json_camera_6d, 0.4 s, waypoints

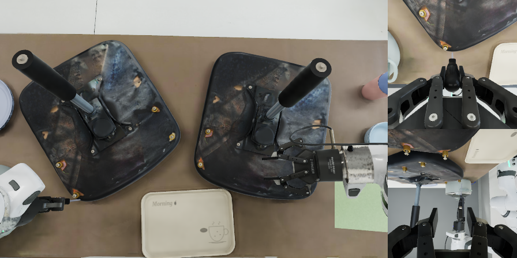R 187 101 631, -91 12 39, 6 99 -16, 45. L -349 184 620, 2 22 97, 100 -2 -2, 26. Camera 874, 1 -15 -99
{"right": {"position": [0.187, 0.101, 0.631], "rotation": [0.405, 0.122, 0.906, 0.058, 0.986, -0.158], "gripper": 0.045}, "left": {"position": [-0.349, 0.184, 0.620], "rotation": [-0.014, -0.975, 0.222, 1.000, -0.019, -0.020], "gripper": 0.026}}

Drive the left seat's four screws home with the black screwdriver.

{"right": {"position": [0.187, 0.101, 0.631], "rotation": [0.405, 0.122, 0.906, 0.058, 0.986, -0.158], "gripper": 0.045}, "left": {"position": [-0.366, 0.181, 0.612], "rotation": [-0.108, -0.981, 0.162, 0.994, -0.105, 0.027], "gripper": 0.000}}
